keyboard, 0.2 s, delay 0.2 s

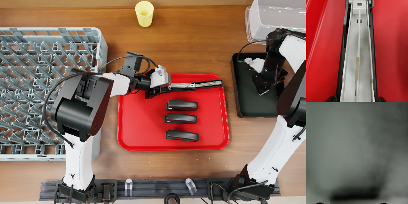R 431 760 297, 20 94 -27, 87 -5 49, 39. L 59 769 308, 87 49 3, 4 0 -100, 29. Camera 785, 0 95 31, 100 0 0

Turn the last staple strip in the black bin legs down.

R> a3 r4 w3 i7 e3 j1 x4 L> w1 x29
